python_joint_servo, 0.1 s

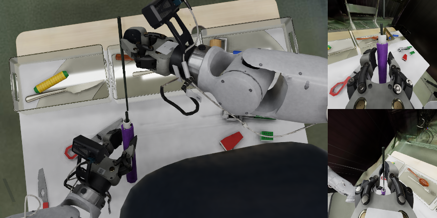R joints -17 -48 6 -115 14 23 6, 439 69 396, 52 79 -32, 60 -60 -53, 4. L joints 48 -32 21 -112 18 24 45, 279 107 186, 75 -60 -27, -52 -80 30, 29. Camera 187 34 1117, 16 -2 -99, -15 -99 0
right.servo_j([-0.294, -0.836, 0.112, -2.009, 0.240, 0.397, 0.108])
right.gripper.move(0.004)
left.servo_j([0.833, -0.560, 0.361, -1.959, 0.311, 0.424, 0.785])
left.gripper.move(0.029)

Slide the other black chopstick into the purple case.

right.servo_j([-0.299, -0.836, 0.116, -2.003, 0.242, 0.381, 0.102])
right.gripper.move(0.000)
left.servo_j([0.838, -0.565, 0.358, -1.959, 0.308, 0.429, 0.789])
left.gripper.move(0.000)
